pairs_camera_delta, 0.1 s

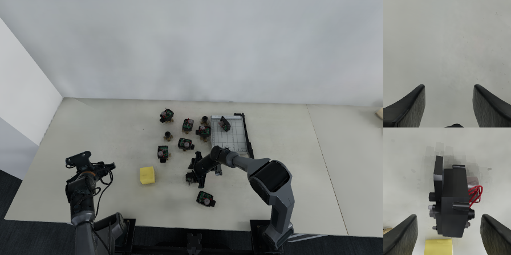R 0 217 956, -50 50 70, 6 83 -55, 60. L -375 159 810, -26 -8 96, 92 -34 22, 45. Camera 937, 0 -54 -84

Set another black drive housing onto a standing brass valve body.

R: position x=+1 y=+4 z=+4 rotation rx=-0.7 ry=+0.5 rz=-0.3 grip=-6 | L: position x=+0 y=+0 z=+0
